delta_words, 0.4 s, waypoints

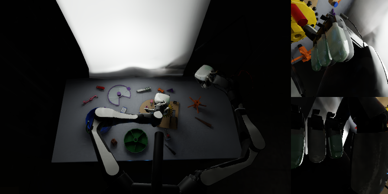R 342 1000 554, -35 91 -23, 53 -1 -85, 0, tips 44 82 60, 46 61 67, 19 76 -1, 32 72 -13, 47 73 -29. L 123 1123 440, 40 91 -4, 12 -1 99, 24, tips 15 -95 66, 20 -48 72, 9 -76 -4, 27 -74 -14, 44 -77 -30. Camera 1209, 0 91 42, 100 0 0

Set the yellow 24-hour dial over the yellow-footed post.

R tipaway 0t500500500i500500500 L right 2 down 9 away 1 tipnear 1 cw 1 close 16t500500500i500500500
